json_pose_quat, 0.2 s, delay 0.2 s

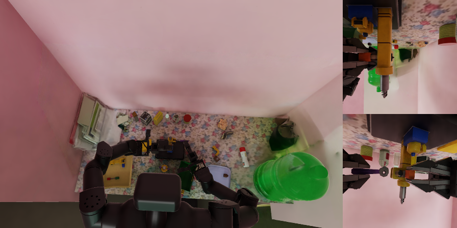R 423 -124 110, 89 45 -4, 0 9 100, 13. L 386 -21 108, 8 -100 0, 0 0 100, 18. Camera 65 -43 1399, 40 2 -92, 6 -100 1
{"right": {"position": [0.423, -0.124, 0.110], "rotation": [0.387, 0.351, 0.629, 0.576], "gripper": 0.013}, "left": {"position": [0.386, -0.021, 0.108], "rotation": [0.707, 0.707, 0.028, 0.026], "gripper": 0.018}}

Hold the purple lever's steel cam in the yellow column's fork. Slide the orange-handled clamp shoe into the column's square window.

{"right": {"gripper": 0.000}, "left": {"position": [0.394, -0.021, 0.108], "rotation": [0.706, 0.707, 0.028, 0.027], "gripper": 0.000}}
